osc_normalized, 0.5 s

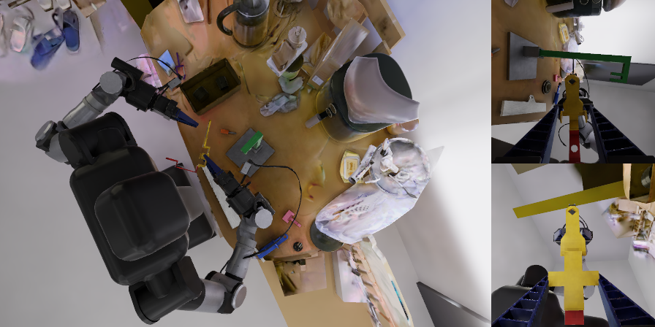R 203 82 238, -16 97 20, -20 17 -97, 66. L 223 195 255, 62 -74 -25, 19 -16 97, 48. Camera 281 -58 1347, 3 5 -100, 90 -44 1

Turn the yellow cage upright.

[0.000, 0.000, 0.000, 0.000, 0.000, 0.000, 0.53, 0.076, -0.092, -0.040, 0.002, 0.009, 0.009, 0.05]
